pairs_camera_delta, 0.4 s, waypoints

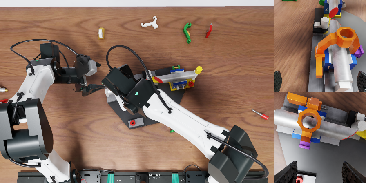R -19 3 803, -6 -10 99, 89 -45 1, 53. L -138 -57 847, 84 -2 54, 23 92 -33, 89. Camera 908, 0 -32 -95

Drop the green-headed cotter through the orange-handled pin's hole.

R: position x=+39 y=+37 z=+5 rotation rx=-4.2 ry=+5.6 rz=-21.5 grip=+1 | L: position x=-9 y=-14 z=-24 rotation rx=+3.7 ry=-0.3 rz=-0.6 grip=+6
